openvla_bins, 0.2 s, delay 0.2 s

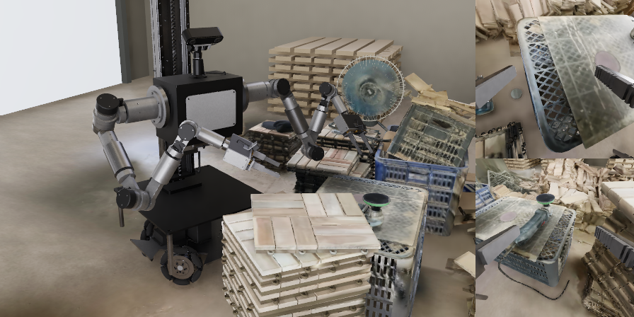R 123 34 1522, 90 43 8, -9 34 -94, 91. L 544 -33 1995, 40 86 -32, -68 5 -73, 92. Base. Camera 1153, 0 -94 -34

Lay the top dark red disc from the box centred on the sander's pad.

128 128 128 128 128 128 255 143 110 172 101 95 115 255 128 128 128
